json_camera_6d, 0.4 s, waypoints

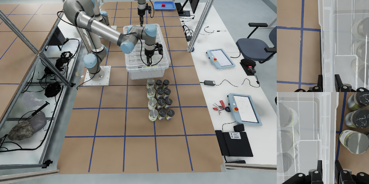R 86 -238 1015, 2 50 87, 10 86 -50, 23. L 32 -720 1291, 1 49 87, 10 87 -49, 23. Camera 997, -2 -50 -87
{"right": {"position": [0.086, -0.238, 1.015], "rotation": [0.994, -0.099, 0.038, 0.105, 0.861, -0.498], "gripper": 0.023}, "left": {"position": [0.032, -0.720, 1.291], "rotation": [0.995, -0.094, 0.043, 0.103, 0.868, -0.486], "gripper": 0.023}}

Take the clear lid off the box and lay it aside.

{"right": {"position": [0.079, -0.370, 1.088], "rotation": [0.994, -0.101, 0.038, 0.107, 0.861, -0.497], "gripper": 0.000}, "left": {"position": [0.025, -0.850, 1.364], "rotation": [0.995, -0.094, 0.040, 0.102, 0.866, -0.490], "gripper": 0.000}}
